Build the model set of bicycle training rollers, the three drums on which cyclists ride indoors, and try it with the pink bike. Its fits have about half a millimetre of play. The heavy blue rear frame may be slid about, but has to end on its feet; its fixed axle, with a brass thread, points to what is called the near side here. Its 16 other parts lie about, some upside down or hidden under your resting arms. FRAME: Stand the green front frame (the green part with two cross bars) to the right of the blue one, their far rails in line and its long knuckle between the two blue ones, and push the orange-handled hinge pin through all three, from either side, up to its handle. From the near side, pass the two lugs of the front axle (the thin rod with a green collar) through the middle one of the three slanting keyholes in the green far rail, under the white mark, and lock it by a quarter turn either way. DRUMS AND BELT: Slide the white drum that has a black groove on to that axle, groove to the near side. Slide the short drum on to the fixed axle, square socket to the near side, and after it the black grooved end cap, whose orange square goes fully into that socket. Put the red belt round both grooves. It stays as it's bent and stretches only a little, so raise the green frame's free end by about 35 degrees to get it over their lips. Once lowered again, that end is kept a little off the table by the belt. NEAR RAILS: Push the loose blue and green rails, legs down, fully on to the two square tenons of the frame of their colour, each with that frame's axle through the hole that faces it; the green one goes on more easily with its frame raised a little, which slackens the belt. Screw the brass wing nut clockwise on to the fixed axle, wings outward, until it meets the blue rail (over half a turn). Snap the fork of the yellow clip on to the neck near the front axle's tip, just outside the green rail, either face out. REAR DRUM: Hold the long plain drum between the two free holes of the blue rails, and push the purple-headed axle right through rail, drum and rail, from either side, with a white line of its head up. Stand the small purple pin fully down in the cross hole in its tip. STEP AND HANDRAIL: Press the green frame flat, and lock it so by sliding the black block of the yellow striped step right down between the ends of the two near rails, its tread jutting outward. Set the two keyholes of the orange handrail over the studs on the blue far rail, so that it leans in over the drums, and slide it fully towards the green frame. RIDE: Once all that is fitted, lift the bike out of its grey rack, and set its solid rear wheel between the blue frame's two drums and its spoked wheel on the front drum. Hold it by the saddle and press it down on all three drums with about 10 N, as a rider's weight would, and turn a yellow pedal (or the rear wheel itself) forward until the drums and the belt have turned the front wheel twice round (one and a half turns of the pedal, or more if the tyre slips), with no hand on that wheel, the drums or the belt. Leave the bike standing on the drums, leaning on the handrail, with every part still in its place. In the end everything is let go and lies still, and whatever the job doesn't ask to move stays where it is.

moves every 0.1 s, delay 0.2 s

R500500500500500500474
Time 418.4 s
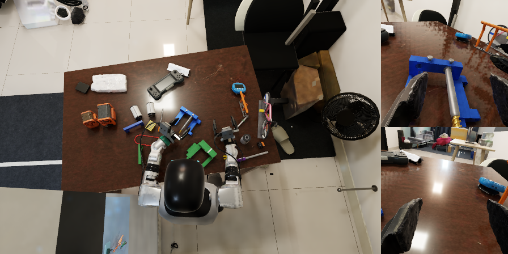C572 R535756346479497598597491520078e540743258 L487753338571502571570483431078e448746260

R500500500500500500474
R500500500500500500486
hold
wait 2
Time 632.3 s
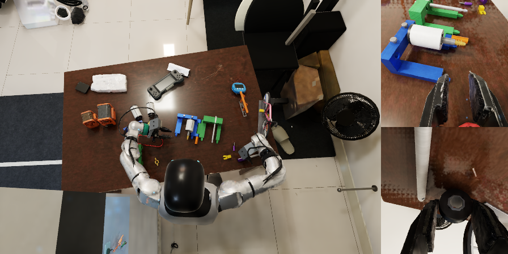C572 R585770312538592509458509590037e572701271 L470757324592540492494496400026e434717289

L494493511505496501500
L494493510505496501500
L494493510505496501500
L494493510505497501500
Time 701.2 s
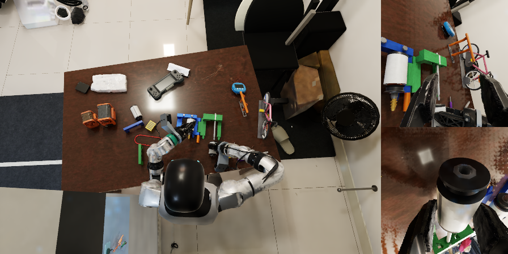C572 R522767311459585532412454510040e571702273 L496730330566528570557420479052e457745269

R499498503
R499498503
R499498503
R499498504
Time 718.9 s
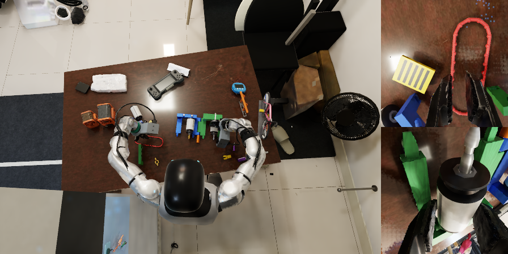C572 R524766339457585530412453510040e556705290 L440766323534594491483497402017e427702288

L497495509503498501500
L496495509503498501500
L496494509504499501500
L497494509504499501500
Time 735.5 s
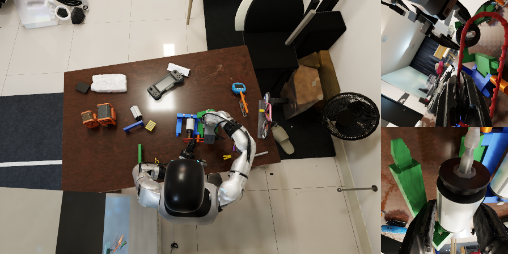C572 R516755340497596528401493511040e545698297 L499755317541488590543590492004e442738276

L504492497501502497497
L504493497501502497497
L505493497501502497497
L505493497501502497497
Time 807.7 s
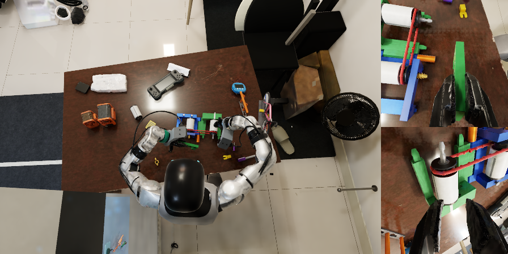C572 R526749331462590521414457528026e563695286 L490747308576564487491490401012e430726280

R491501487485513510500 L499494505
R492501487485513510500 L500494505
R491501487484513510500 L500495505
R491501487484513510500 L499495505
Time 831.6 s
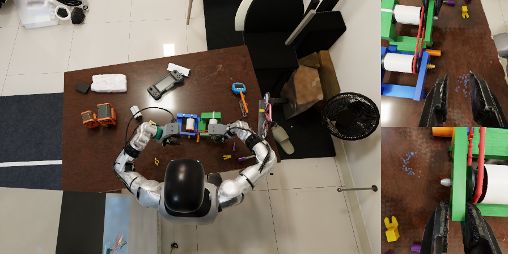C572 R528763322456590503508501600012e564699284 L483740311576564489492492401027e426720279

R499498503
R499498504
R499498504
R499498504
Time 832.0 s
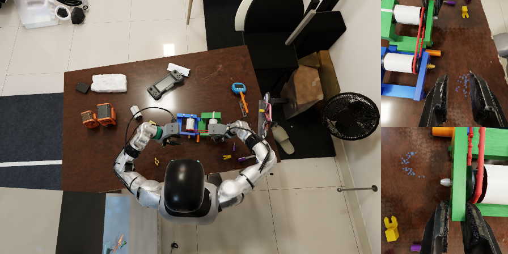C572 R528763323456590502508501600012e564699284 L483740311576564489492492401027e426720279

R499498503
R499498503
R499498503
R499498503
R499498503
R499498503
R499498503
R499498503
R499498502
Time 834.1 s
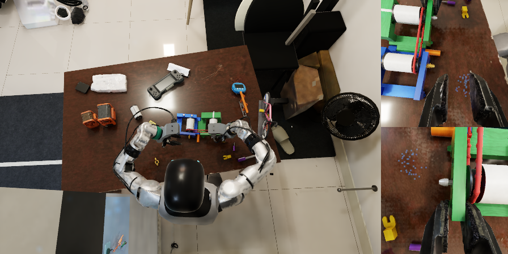C572 R528763323456590503507501600012e564699284 L483740311576564489492492401027e426720279

R501504500500500505490
R500504500500500505490
R500504500500500506490
R500505499500501506490
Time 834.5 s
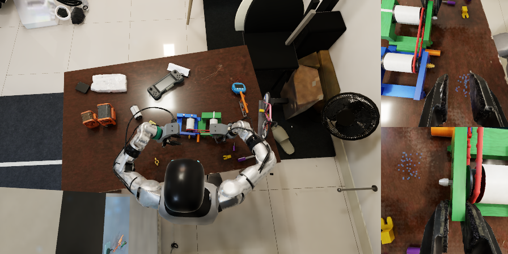C572 R528764323451587503507500600012e564701284 L483740311576564489492492401027e426720279

R500504499500501506490
R500503499500501504490
hold
hold
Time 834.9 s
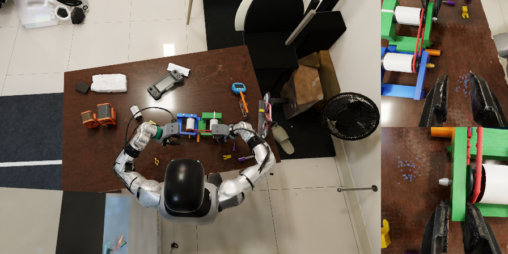C572 R528765323447584504507500600012e564703283 L483740311576564489492492401027e426720279

hold
hold
L501500500e500499501
L502501499500502501500e501499502
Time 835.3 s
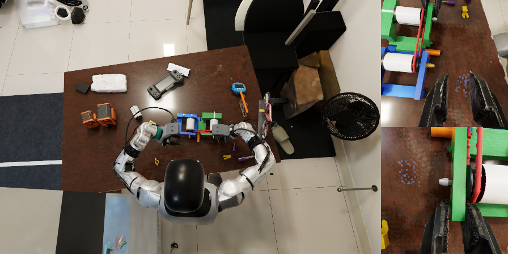C572 R529765323446584504507499600012e564703283 L483740311576564489492492401027e426720279

L503503497500505501500e501498503
L505506495501508500500e501498503
L506508494501510500500e501497504
L506509492501512500500e502496505
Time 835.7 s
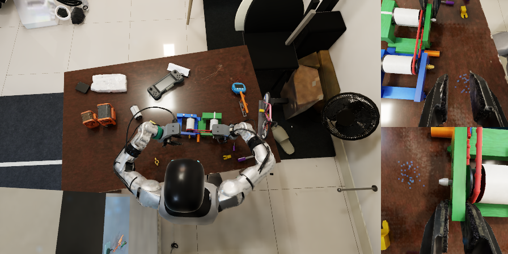C572 R528765323445584504508500600012e564703283 L484741310575564486487494401027e426719280

L506510491501514501500e502494506
L506512489501516501500e502494506
L505514488501517500500e503493507
L502516487501518500500e502493506
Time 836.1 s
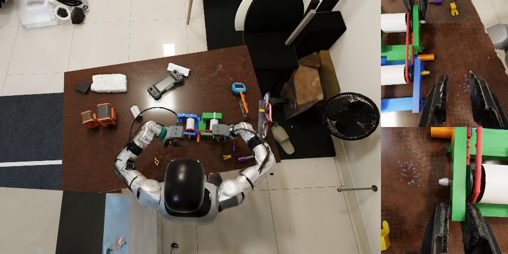C572 R528765323445584504508500600012e564703283 L487744308572566476472496404027e427718282

L500516486502518500500e502492506
L497516485502518500500e502492506
L494517485501518500500e503491506
L491517486501518500500e503490507
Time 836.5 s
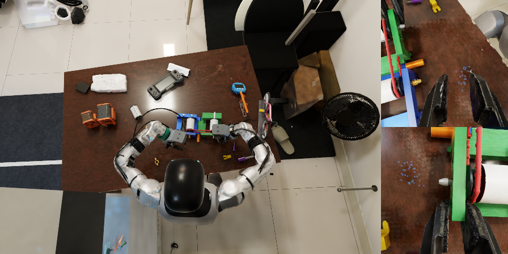C572 R528765323445584504508500600012e564703283 L487748304566567465454499411027e428715285

L487517486501518501500e503490507
L482516486501518501500e503490506
L479515487501517501500e502490505
L476514488501516501500e502490505
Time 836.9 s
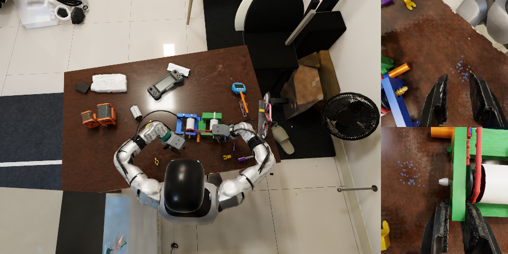C572 R528765323445584504508500600012e564703283 L483754300554569453433501425027e429711287

L473512489501515501500e502490504
L471510489501514502500e501490504
L469508490501514502500e501490503
L468505491501513502500e501490503
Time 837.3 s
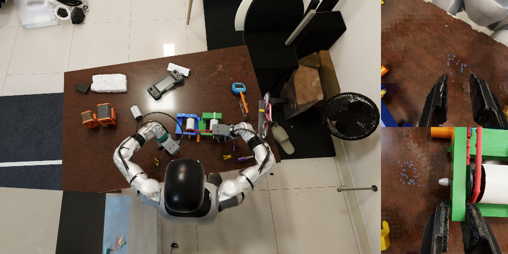C572 R528765323445584504508500600012e564703283 L475758297544572446421502438027e430708289

L468503493501512502500e501491502
L468502493501510502500e501491502
L469501494501509502500e501492501
L470500495501509502500e501493501
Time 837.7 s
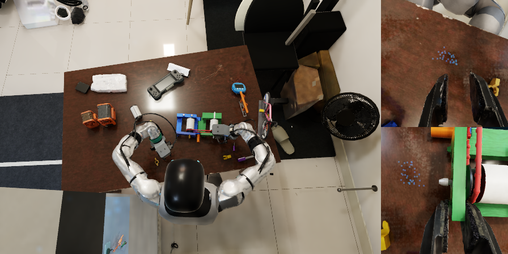C572 R528765323445584504508500600012e564703283 L465759294533574441412502453027e430704290

L474499496500507502500e501495501
L476498497500506503500e500495500
L481498497500505502500e500495500
L485498498501504502500e500496500
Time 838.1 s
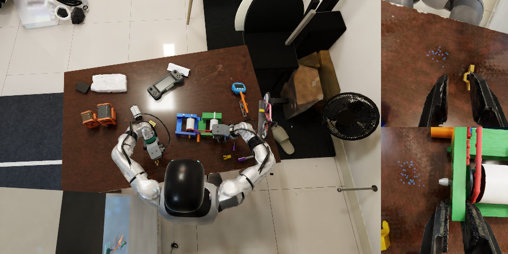C572 R528765323445584504508500600012e564703283 L455759293524576439407501464027e430701290

L489499499e500497500
L493500499e500499500
L495501499
L496501500
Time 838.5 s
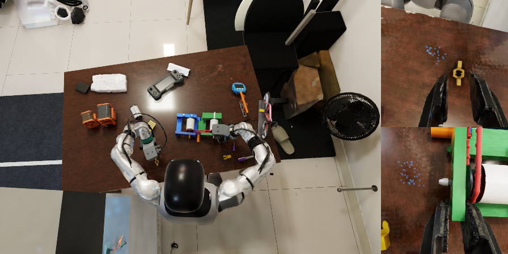C572 R528765323445584504508500600012e564703283 L452758293521576439405501468027e430700290

L497501500
L497501500
L497501500
L497501500
L496501501
L496501501
L497501501
L498501500
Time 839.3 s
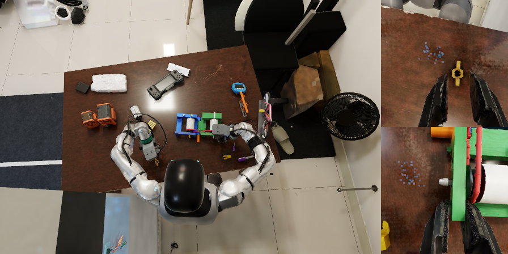C572 R528765323445584504508500600012e564703283 L451758293521576439405501468027e430700290

L498501500
L498501500
L497501500
L497505500499499501505
L498508500499499501505
L499509500
L499508501
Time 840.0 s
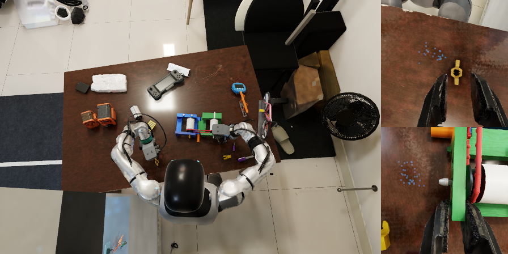C572 R528765323445584504508500600012e564703283 L451759292521576439405500468030e431701291

L498509501
L498509501
L498507501
L498504501
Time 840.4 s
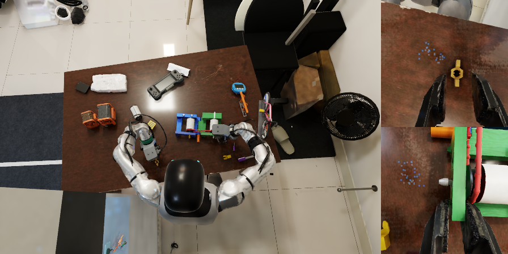C572 R528765323445584504508500600012e564703283 L451762292521576438405500468031e432703291

L498502501
L498501500
hold
L498501500
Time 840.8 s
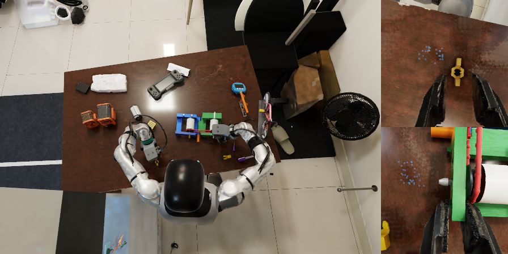C572 R528765323445584504508500600012e564703283 L451763293521576439405500468031e432704291

L498501500
L498501500
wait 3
R500500500500500500514
R500500500500500500511
R500500499499499500508
R500500498
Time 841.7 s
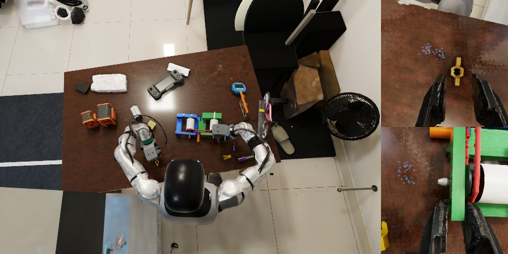C572 R528765324445583505508499600018e564703283 L451763293521576439405500467031e432704291

hold
hold
R499500498
R499500498
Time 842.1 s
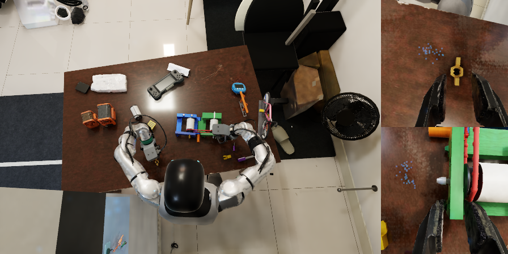C572 R529765324445583505508499600022e565703283 L451763293521576439405499467031e432704291

R505492498
R511483498
R509472496500500505500
R503466494500501511500
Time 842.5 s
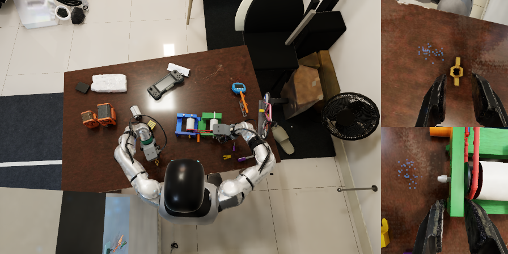C572 R530764324446584505508499600022e565703282 L451763293521576439405499467031e432704291

R495466494501501517500
R489469494501501520500
R488480493501501521500
R488486493501501522500
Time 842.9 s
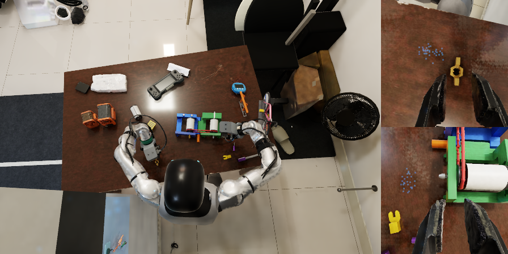C572 R531752323433574508511499599022e569699278 L451763293521576439406499467031e432704291

R489498494502501521500
R491504497502502519500
R494506498501502514500
R497504499501502510500
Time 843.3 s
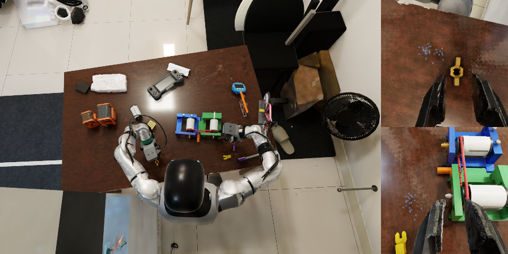C572 R527750320419558510512500599022e570702276 L451763293521576439406499467031e432704291

R498505499501501508500
R497507498500501508500
R498508498500501508500
R498508497500501507500
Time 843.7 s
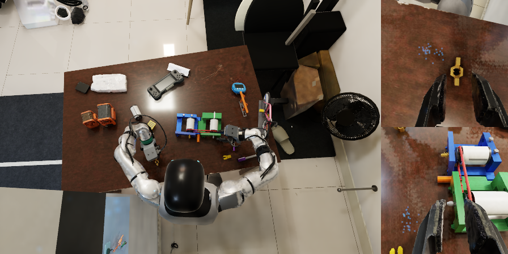C572 R525752320412545512514500599022e568709276 L451763293521576439406499467031e432704291

R499507497500501506500
R500504498499500503500
R501502498
R501502497
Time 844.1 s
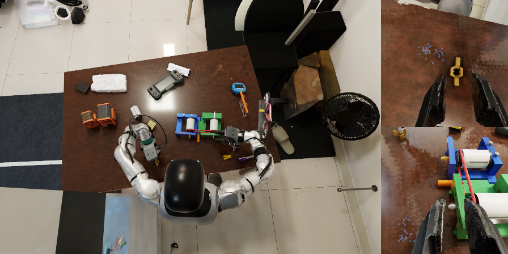C572 R524754320409539513514500599022e567713276 L451763293521576439406499467031e432704291

R500501498
R501502498
R501502498
R501501498
R500501497
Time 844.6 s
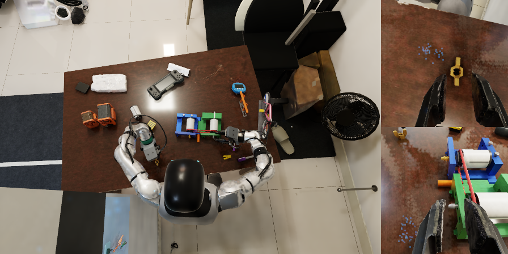C572 R524754320409539513514500599022e567713276 L451763293521576439406499467031e432705291

R500501498
R501502498
R501502498
R501502498
R500502498
R500502497
R500502497
R500502497 L501506499
R501502498 L501511498
R501502498 L500513498501499500500
R501502498 L500508500
R500502498 L500506500
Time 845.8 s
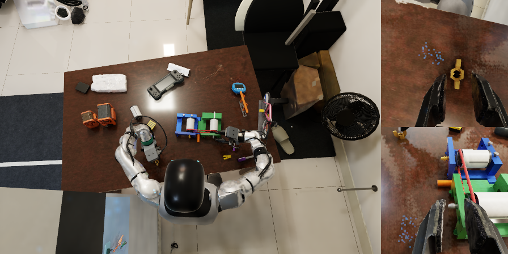C572 R524754320409539513514500599022e567713276 L451766292521576438406499467031e433706291

R500502498 L500507500
R501502498 L500508500
R500502498 L500507500
R500502498 L499506500
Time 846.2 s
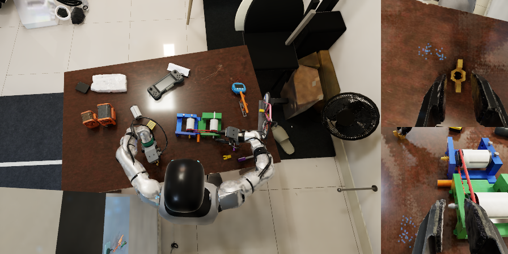C572 R524754320409539513514500599022e567713276 L451769291522576439406500466031e433708291

R500502498 L499506499
R500502498 L500504500
R501502498
R500502498
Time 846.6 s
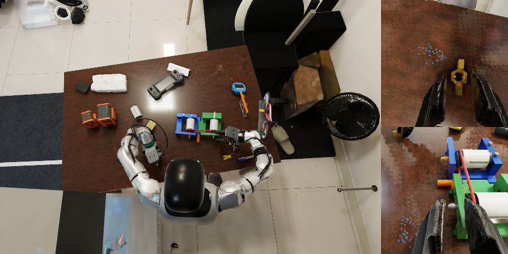C572 R524754320409539513514500599022e567713276 L451771291522576439406500466031e433710291

R500502498
R500502498
R501502498
R501502498
R500502498
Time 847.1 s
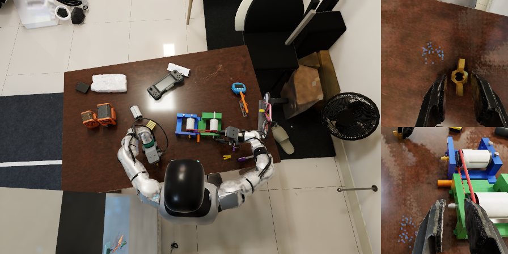C572 R524754320409539513514500599022e567713276 L451771291522576439406500466031e434710291

R500502498
R500502498
R500502498
R500502498
R500502498
R500502498
R500502498
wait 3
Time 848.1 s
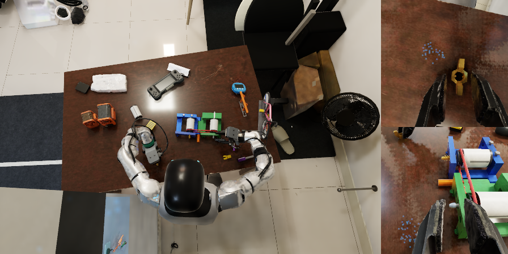C572 R524754320409539513514500599022e567713276 L451771291522576439406500466031e434710291

L500500500500500500469
L499500500500500500469
L500500500500500500482
L500500500500500500483
L500500500499500500483
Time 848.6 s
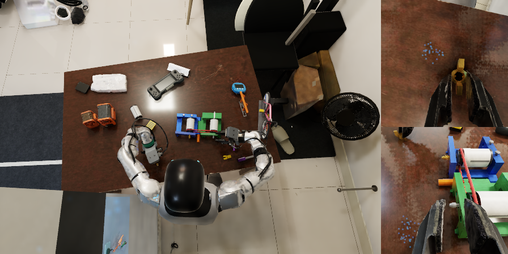C572 R524754320409539513514501599022e567713276 L451771291522576439406500466018e434710291

hold
hold
hold
hold
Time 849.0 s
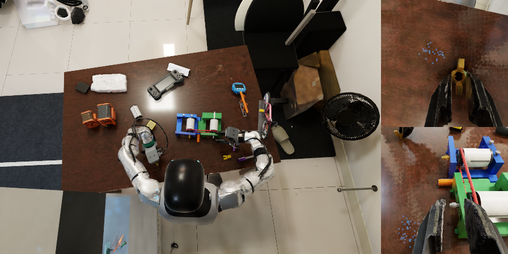C572 R524754320409539513514501599022e567713276 L451771291521576439406500467018e434710291

hold
L502489500501500500490
L503478501503500500490
L510480505510499499490
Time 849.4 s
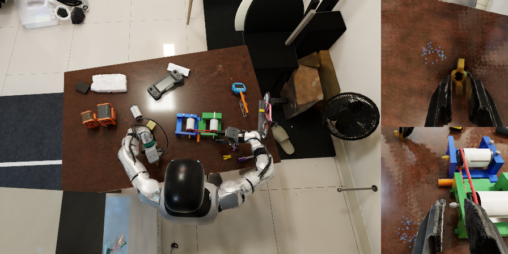C572 R524754320409539513514501599022e567713276 L452771291522576439406500466018e433709291

L518489507515499497490
L522496511519500497490
L525497515521500497490
L524498517522500497490
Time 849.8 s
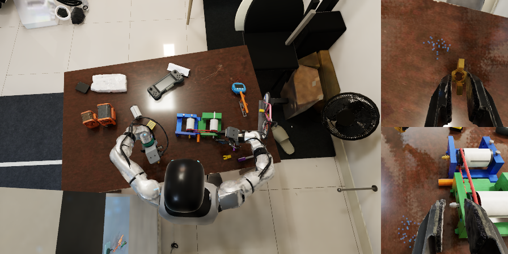C572 R524754320409539513514501599022e567713276 L455765294525583450407506463018e429700289

L525497517522499496490
L525497518523499496490
L526495519523499496490
L526495519524500496490
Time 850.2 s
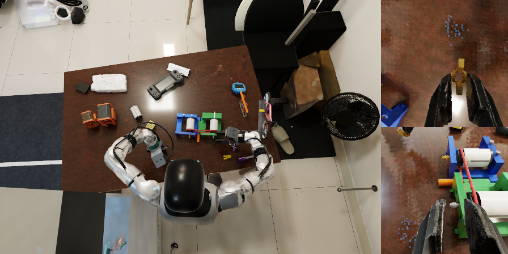C572 R524754320409539513514501599022e567713276 L462764298529591472408518464018e426696286

L526494519524499495490
L526493519524499495490
L526493520524499495490
L526493519524499496490
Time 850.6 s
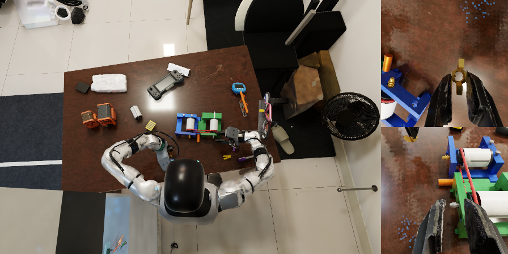C572 R524754320409539513514501599022e567713276 L471764304534594499411532469018e424695284

L526493519524499496490
L526492519524499496490
L525491519525499496490
L524490518525499496490
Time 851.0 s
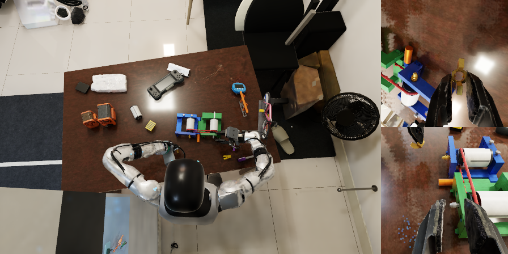C572 R524754320409539513514501599022e567713276 L478764308537591520412541475018e425697285

L523491517525499496490
L515491512518500497490
L513491511518500498490
L513492510518500498490
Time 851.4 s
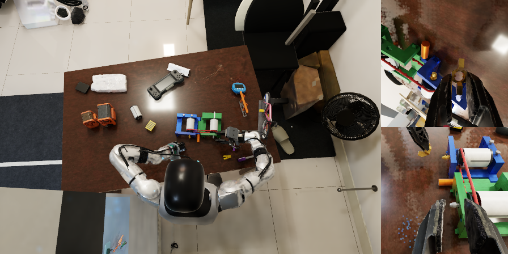C572 R524754320409539513514501599022e567713276 L485764312538582542414548485018e429703289

L514493508516500497490
L511493508516499498490
L510494507517500499490
L511494505517500499490
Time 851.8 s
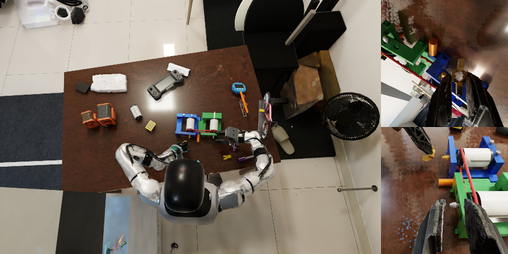C572 R524754320409539513514501599022e567713276 L488764314537574556413549493018e434710291

L509494506518500500490
L510495505518500500490
L509495504517500499490
L506493503511500498490
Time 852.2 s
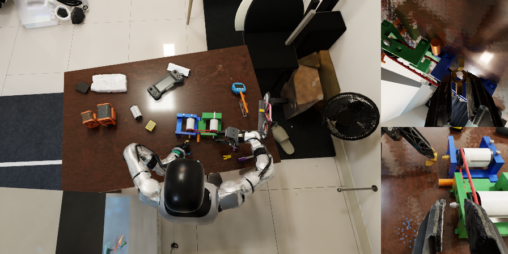C572 R524754319409539513514501599022e567713276 L491766315535564569412547502018e439716293

L504492502506500497490
L505492500503501497490
L506493500502501497490
L506494499501502497490
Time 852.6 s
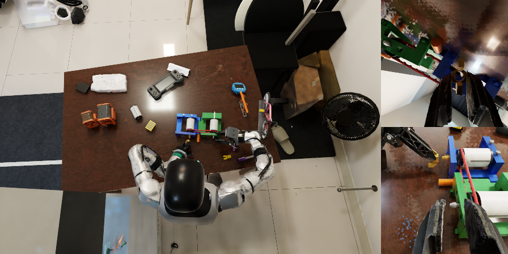C572 R524754319409539513514501599022e567713276 L491765316534558574411546505018e442719293

L506494499501502497490
L506494499501502497490
L506494499501502497490
L506494499501502497490
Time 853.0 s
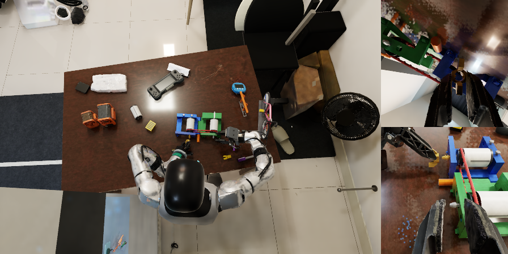C572 R524754319409539513514501599022e567713276 L491765316534557575411546505018e442719293

L506494499501501497490
L505494499501501497490
L505494499501501497490
L506493499501502496490
